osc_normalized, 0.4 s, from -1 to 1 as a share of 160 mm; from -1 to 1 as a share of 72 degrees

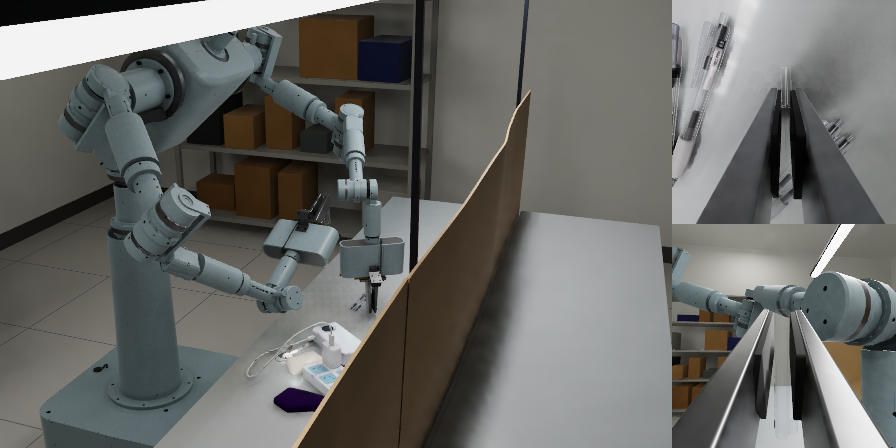R 388 -80 300, 8 88 47, 99 -10 1, 9. L 495 -29 21, 0 1 -100, -86 -51 -1, 5. Camera 1001 -1676 867, -32 88 -34, 94 34 0

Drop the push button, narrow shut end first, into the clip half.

[0.000, 0.000, 0.000, 0.000, 0.000, 0.000, 0.92, 0.001, -0.001, 0.120, 0.000, 0.000, 0.000, 0.94]
